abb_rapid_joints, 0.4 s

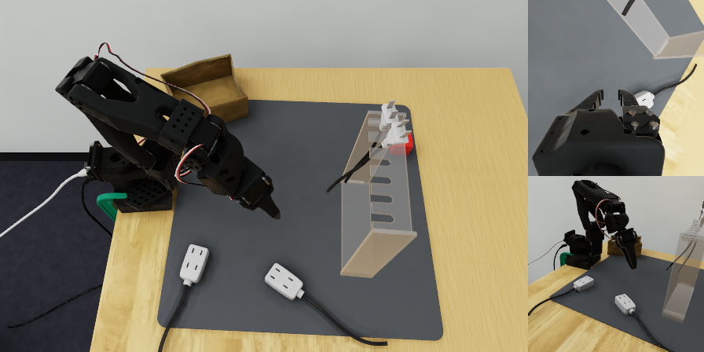R joints 27 -36 57 38 -26, 177 -93 74, 47 -24 -85, 45 -76 46, 15. Camera 151 -293 578, 3 45 -89, 100 -7 0
MoveAbsJ [26.9,-36.3,56.7,37.9,-25.9], vmax, fine, tool0;
g_MoveTo 14.9;

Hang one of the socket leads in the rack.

MoveAbsJ [58.3,-27.5,43.2,67.6,31.9], vmax, fine, tool0;
g_MoveTo 14.6;
